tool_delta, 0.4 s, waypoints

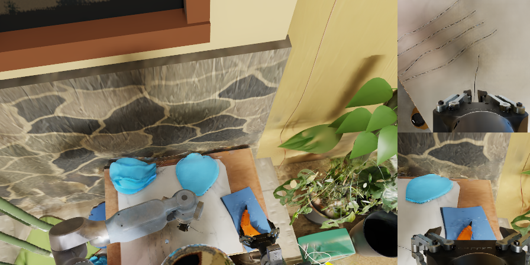R 190 1277 291, -17 59 79, 98 -1 22, 103. L -61 1352 298, 0 100 0, 37 0 93, 14. Camera 1384, -1 88 47, 100 1 0

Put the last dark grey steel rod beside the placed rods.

L500501522499499501501
